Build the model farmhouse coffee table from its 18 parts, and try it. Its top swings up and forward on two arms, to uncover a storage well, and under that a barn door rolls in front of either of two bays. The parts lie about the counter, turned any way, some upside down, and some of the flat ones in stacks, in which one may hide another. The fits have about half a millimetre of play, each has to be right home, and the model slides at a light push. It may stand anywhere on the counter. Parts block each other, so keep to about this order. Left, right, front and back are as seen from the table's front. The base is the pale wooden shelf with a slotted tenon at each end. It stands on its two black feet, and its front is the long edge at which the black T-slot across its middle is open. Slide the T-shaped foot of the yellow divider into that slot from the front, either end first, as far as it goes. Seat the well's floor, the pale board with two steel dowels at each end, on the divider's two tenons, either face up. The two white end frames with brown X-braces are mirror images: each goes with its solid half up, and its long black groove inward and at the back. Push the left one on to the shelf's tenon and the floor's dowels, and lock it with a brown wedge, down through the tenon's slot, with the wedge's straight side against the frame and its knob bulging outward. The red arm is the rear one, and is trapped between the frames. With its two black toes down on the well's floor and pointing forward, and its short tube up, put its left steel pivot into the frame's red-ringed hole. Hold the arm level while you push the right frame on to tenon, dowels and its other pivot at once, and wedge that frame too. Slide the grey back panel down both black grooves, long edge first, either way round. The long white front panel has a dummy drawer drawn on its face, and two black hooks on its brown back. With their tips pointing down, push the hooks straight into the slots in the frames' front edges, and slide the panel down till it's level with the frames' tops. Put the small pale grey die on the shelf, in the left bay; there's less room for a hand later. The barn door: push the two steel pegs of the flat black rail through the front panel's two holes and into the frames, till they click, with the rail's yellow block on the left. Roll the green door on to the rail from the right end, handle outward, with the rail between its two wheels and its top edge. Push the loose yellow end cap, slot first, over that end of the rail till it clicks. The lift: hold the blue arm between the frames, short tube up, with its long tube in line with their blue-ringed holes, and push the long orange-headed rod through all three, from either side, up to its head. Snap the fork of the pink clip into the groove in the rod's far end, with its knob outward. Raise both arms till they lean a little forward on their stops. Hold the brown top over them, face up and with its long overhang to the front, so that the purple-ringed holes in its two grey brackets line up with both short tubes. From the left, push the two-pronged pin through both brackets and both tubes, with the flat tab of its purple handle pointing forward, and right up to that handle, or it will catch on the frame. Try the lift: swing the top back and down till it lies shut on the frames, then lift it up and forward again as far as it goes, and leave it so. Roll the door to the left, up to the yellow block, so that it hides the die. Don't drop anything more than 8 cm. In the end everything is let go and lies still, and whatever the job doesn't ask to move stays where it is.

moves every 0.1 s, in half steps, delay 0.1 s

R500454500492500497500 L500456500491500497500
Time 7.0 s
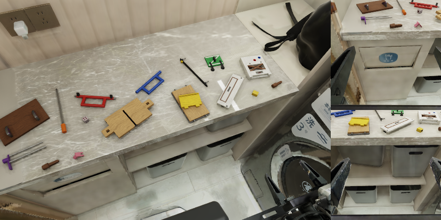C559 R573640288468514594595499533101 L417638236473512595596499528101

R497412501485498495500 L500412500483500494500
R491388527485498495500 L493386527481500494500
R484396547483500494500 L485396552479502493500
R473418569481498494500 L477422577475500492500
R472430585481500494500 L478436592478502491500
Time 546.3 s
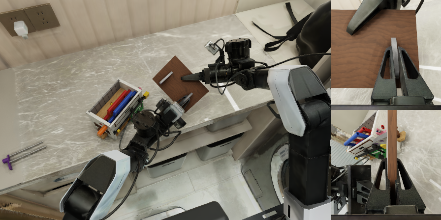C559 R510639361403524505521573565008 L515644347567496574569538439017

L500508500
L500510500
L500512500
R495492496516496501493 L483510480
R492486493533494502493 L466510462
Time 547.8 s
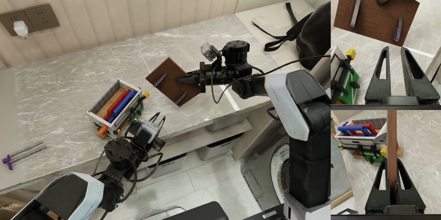C559 R504634357402517506510525596008 L491638325547509588585523452017

R490486492527496502493 L433508461482482498500
R495490496516498501493 L455508477489488501500
R493490496516498501493 L455510477489490501500
R491486495525498502493 L442512470485486499500
R488484492527496502493 L429514466483484501500
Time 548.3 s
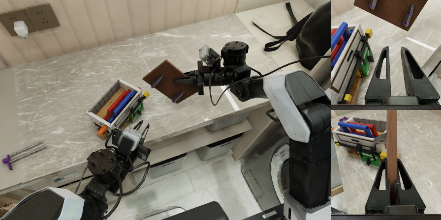C559 R502632355401515506507507599008 L478639318536517592590517461017

R488484492528496503493 L428506468485484499500
R488486492528496503493 L427512467484484499500
R489486490527496502493 L427514467484484499500
R488486492527496502493 L426514469485484499500
R488484492529496501493 L426514469486484498500
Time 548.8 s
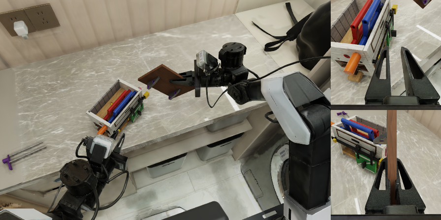C559 R499630353401512504502484599008 L461639311525526593595512472017

R488484492527498502493 L428516470486484498500
R487484489527496502493 L427516472485486499500
R487486489528496503493 L425516473484486499500
R488486492527496502493 L425516473484484499500
R488484492528496503493 L425514473486484498500
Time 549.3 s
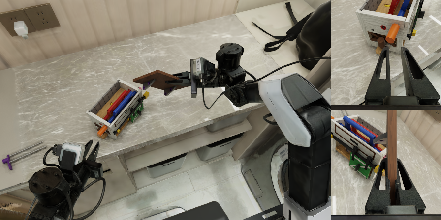C559 R496627350401510503498462592008 L444641305514535593598507483017

R486484491528496503493 L425516473486484498500
R487484489527498502493 L425518473486484498500
R487484489527498502493 L426518476486484498500
R487482489528496503493 L423518477485482499500
R486484491528496503493 L425518478485482499500
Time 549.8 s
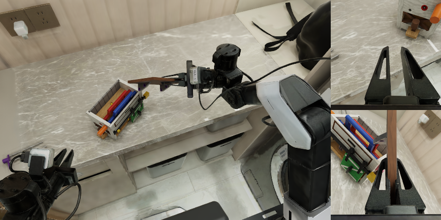C559 R493625348400509501496441581008 L426643299503544590600504495017

R486484491528496503493 L425518479484484497500
R486484491528496503493 L422518481484484497500
R486482491528496503493 L422518483486482498500
R486482491528496503493 L425522484484480497500
R486482491526496504493 L425526484482480496500
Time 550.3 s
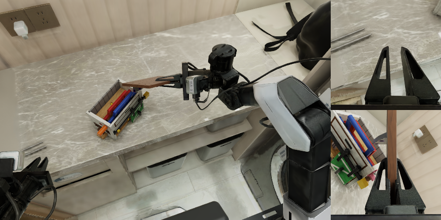C559 R489623345400507498493424564008 L408646295491553584600502509017

R486486491526498504493 L425526484482482496500
R486486491528498503493 L425530486482480496500
R487488489528496503493 L424532488480478496500
R488486492527496502493 L428532489480478496500
R486484491530496504493 L428534495478476495500
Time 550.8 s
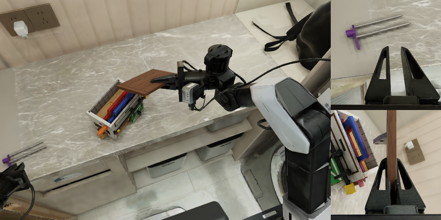C559 R486621342400506496493411545008 L391651292480564574597501525017

R483484488535496503493 L429540498477472494500
R487488489525496502493 L452532499483480494500
R487488489525496502493 L466534508481480494500
R484486491535496503493 L468542515475474492500
R481488487539494504493 L482530515483484494500
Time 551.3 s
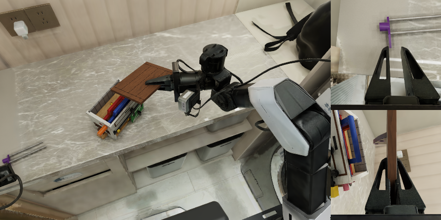C559 R482620339400506493493402519008 L377657294467575557589504546017

R481490487539494504493 L500520506491498497500
R470492477533494502493 L505512497
R458492469527496502493 L503508497
R456506467514496502493 L503508497
R463520471 L504508495
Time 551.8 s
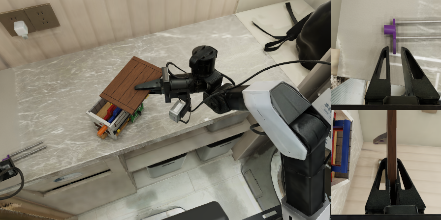C559 R475618333401506489495400493008 L377659295467577554588504547017

R471528480 L504508495
R477526482 L503508497
R481518487 L503508497
R492512493 L503508497
R498512499 L504508495
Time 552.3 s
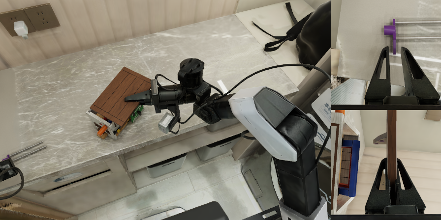C559 R469624329401506489495400492008 L377659295467577555588504547017

R501516504 L504508495
R501514504 L503508497
R503514505 L503508497
R503514505 L503506497
R503510505 L503506497
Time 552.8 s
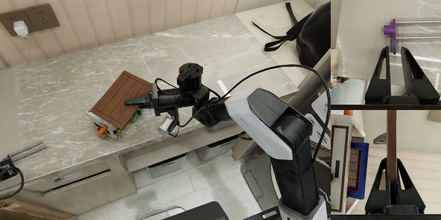C559 R469628329401506489495400492008 L377659295467577554588504547017

R501504504 L503506497
R501498504 L503506497
R501496504 L503506497
R501496504 L503504497
R501496504 L503504497
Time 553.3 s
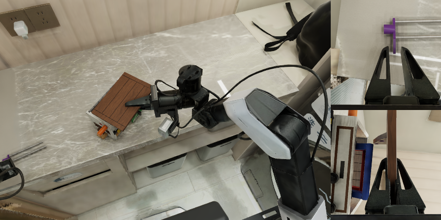C559 R469629329401506489495400493008 L377659295467577554588504547017

R503496505 L501504498
R501498504 L501504498
L503504499
L503504499
L501504498
L501504498
L501504498
L501504498
L501504498
L501502498
L501502496
L499518502
L496536505
L496544507498498499500
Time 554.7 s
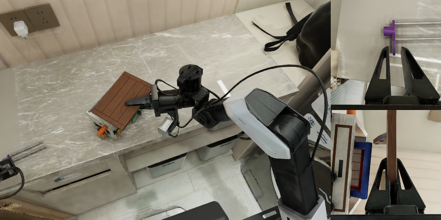C559 R469628329401506489495400492008 L376660296467576556588504547017

L499546504
L499534504
L499526502
L500516500
L503510499
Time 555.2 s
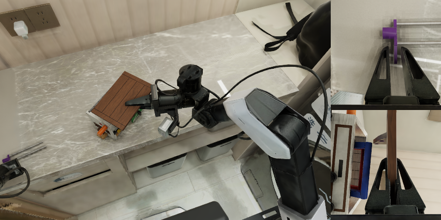C559 R469628329401506489495400492008 L375667297467577554588505547017

L503506499499500497483
L503506499499500497483
L501506498
L501508496
L502508494
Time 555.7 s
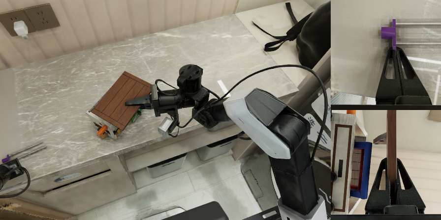C559 R469628329401506489495400492008 L375667298467577555588504547003

L501508496
L501496498
L501486498
L499472496
L497458497
L497448501
L497446501
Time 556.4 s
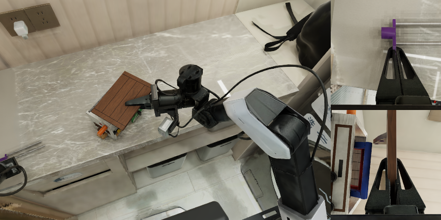C559 R469628329401506489495400492008 L376661297468578553588504547003

L498468499
L497486501
hold
hold
L499502497
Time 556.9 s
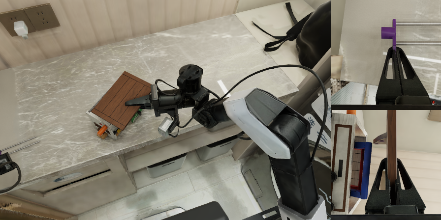C559 R469628329401506489495400492008 L376656297467578554588504547003

hold
hold
L519506519502494501498
L539508542502490501498
L541508541
L537512535502498501498
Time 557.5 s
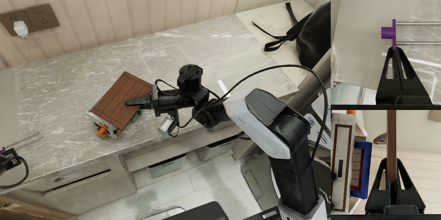C559 R469628329401506489495400492008 L380657303465577553586504551003

L532516532502492501498
L537516535502496501498
L530514531502496501498
L522510522
L515514513
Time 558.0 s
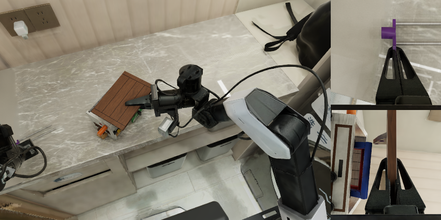C559 R469628329401506489495400492008 L386660308461576552582504557003

L508516507500498500498
L504518501
L506520500
L506518500
L504518499
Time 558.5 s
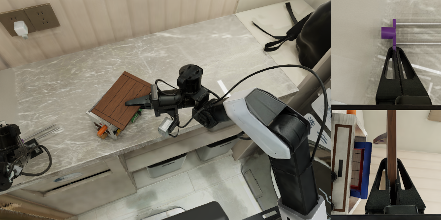C559 R469628329401506489495400492008 L386663310460576552582503557003

L504514499
L504510499
L504504499
L504502499
L504502499
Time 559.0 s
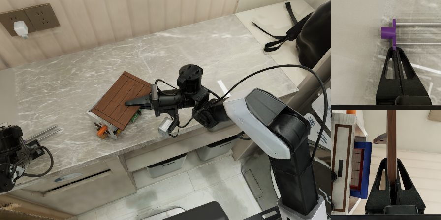C559 R469628329401506489495400492008 L387664309461576552582503557003

L504502499
L504502501
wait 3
L500506500
L500512500
L501516498
L501516498
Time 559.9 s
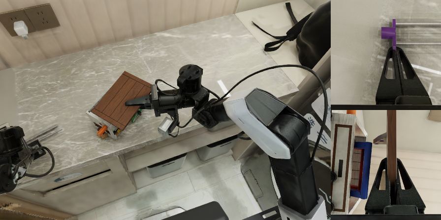C559 R469628329401506489495400492008 L387666310460576552582503557003

L501510498
L501504498
hold
hold
L500500500500500500514
L499500502500500500512
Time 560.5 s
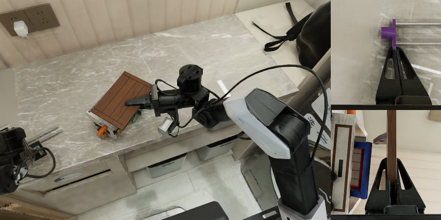C559 R469628329401506489495400492008 L387667310460576552582503557006

L499500502500500500508
hold
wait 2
L506476494
L511450487
L510448489501512503500
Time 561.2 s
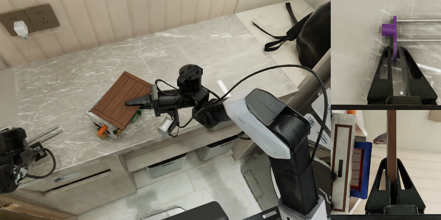C559 R469628329401506489495400492008 L388665308461577550582504557014

L506458496501524504500
L499480496494530504515
L494492494492530506515
L491496497492532506508
L490498499492534504500
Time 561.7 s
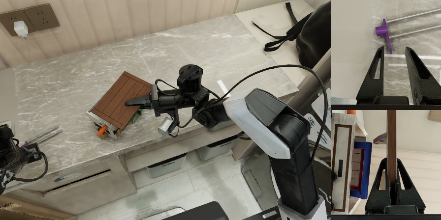C559 R469628329401506489495400492008 L390660308473578556594510532029

L487498500492532504500
L487496500492532506500
L489496503492532506500
L487498502492532504500
L485500501492532504500
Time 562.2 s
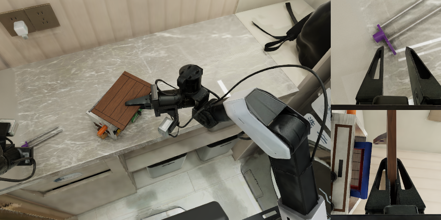C559 R469628329401506489495400492008 L389658308488581557599515499029

L482500503492532504500
L484500503492532504500
L484500505492532506500
L484500505492532506500
L484500505492532504500
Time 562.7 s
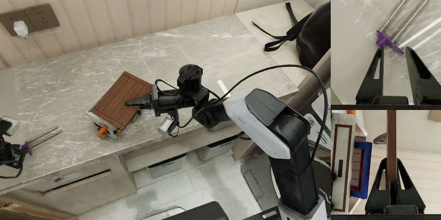C559 R469628329401506489495400492008 L386658309502585553593519467029

L484502503492532504500
L484502505492534504500
L484502505492534504500
L482502504492532506500
L484502505492532506500
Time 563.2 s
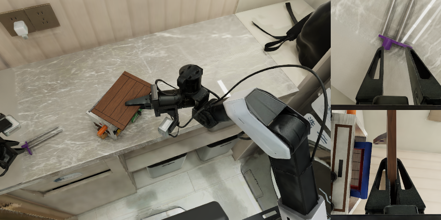C559 R469628329401506489495400492008 L384659310513589544576519438029

L485500506492532504500
L485500506492532504500
L486500504492534504500
L491500503495518503500
L492502504
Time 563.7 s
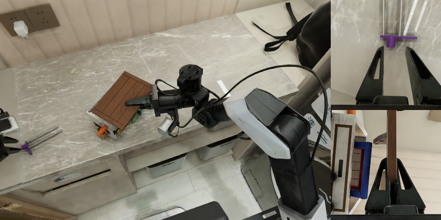C559 R469628329401506489495400492008 L382659311521592534556517419029

L496500499
L496498499
hold
L496498499
L496498499
hold
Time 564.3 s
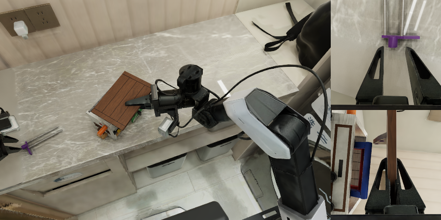C559 R469628329401506489495400492008 L382659311521592533556517419029

hold
hold
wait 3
L503516503
L506532506
L508538507
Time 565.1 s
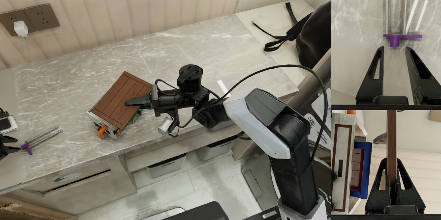C559 R469628329401506489495400492008 L381661312520592534556518419029

L509538505
L509530505
L507524504
L505514504
L506508502
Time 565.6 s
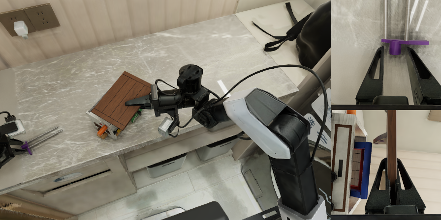C559 R469628329401506489495400492008 L381667313520592534556517419029

L506504502
L506502502
L506502502500502500471
L506502502498502499471
L506502502498502499486
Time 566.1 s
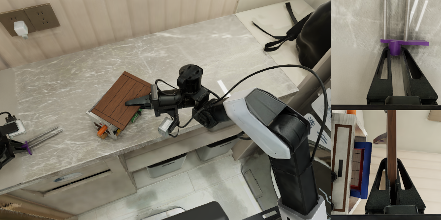C559 R469628329401506489495400492008 L381667313520592533556517419013

L506504502501500498488
L506504502501500498488
L506502502500502500488
L504492501
L506482502
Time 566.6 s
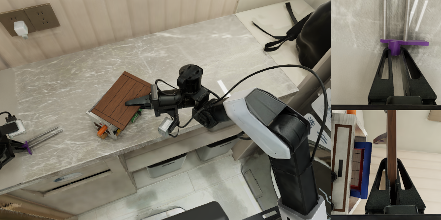C559 R469628329401506489495400492008 L381667313521592533556516419013

L501468503
L499460502
L499456504
L501454504
L501472503
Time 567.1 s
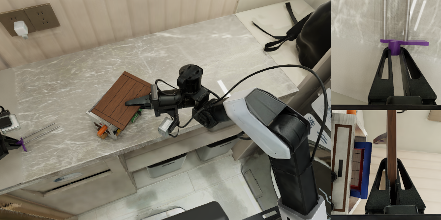C559 R469628329401506489495400492008 L381657312521592533556516419013

L501490503
hold
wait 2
L528492490499492497490
L553482480497486495490
L548480482499492497490
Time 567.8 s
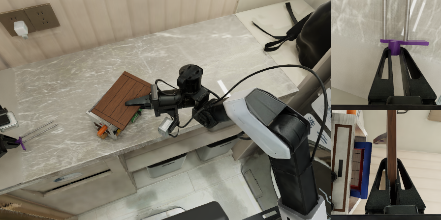C559 R469628329401506489495400492008 L385656310521592532561513422013

L549474480500494500490
L556476472499490497490
L566478467497490497490
L567472469499492497490
L567472469499492497490
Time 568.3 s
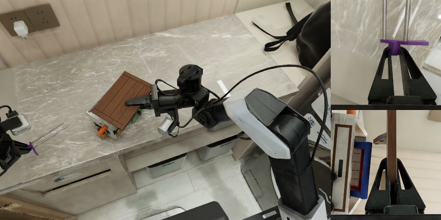C559 R469628329401506489495400492008 L398651304520592533568511428013

L563474468499492497490
L564474471499492497490
L567474469499490497490
L566476471499492497490
L566474473499492497490
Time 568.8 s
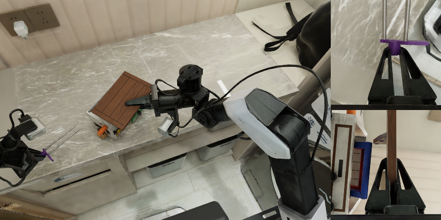C559 R469628329401506489495400492008 L414645297520593532575506434013

L569474476499490497490
L568476478501492498490
L563478487499492496490
L554482497499490496490
L546486500499490497490
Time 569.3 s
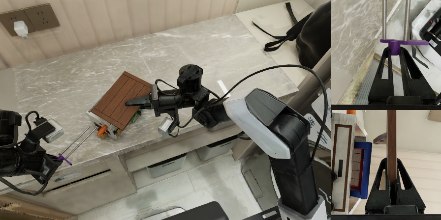C559 R469628329401506489495400492008 L428641293519593532582502443013

L537488502499492497490
L530488504
L518492502501498498490
L513496506
L511500512
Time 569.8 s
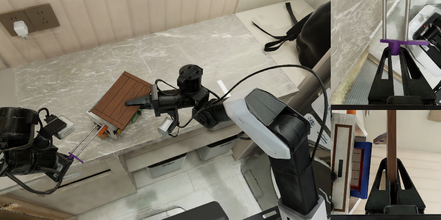C559 R469628329401506489495400492008 L434639293519593532585501447013

L512498515
L512502515500498500490
L510502514
L510500514
L508500509
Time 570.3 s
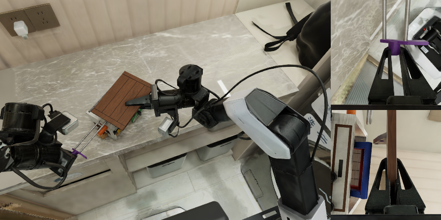C559 R469628329401506489495400492008 L436638297519593533585501447013

L505500504
hold
hold
R499504497
R499510497503502499493
R499514497
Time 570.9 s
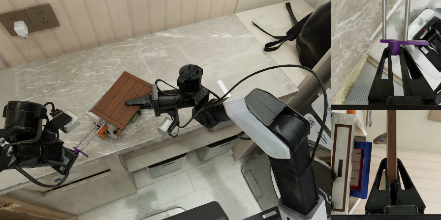C559 R469629329401506490495400492008 L436638297519593533585501447013

R499516496
R501514498
R502514501
R503510503 L503500503
R503506503 L506500508
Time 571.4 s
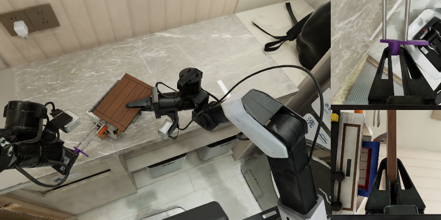C559 R469632329401506491494401492008 L437638297519592533585501448013

R503504505497500501493 L510500509
R503504505495500503493 L510500509
R504508506492500504493 L504500506
R505510504492502506493
R503512503490502505493
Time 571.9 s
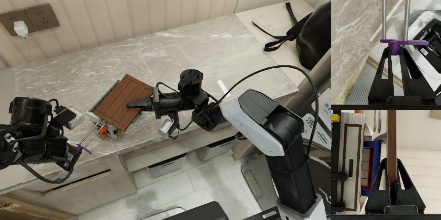C559 R470632330401503490498400496008 L438638299519592533585501448013

R502514501490500505493
R500508500495500503493
R500506500
hold
hold
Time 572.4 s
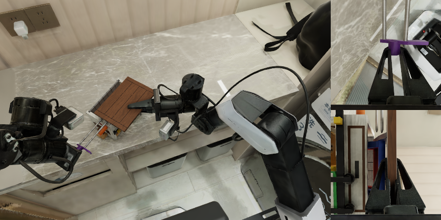C559 R470634330400500490500400500008 L438638299519592533585501448013

L502500501
L504500501
L503500503
L505500504
L505502504
L505502504
L504500506
L504500506
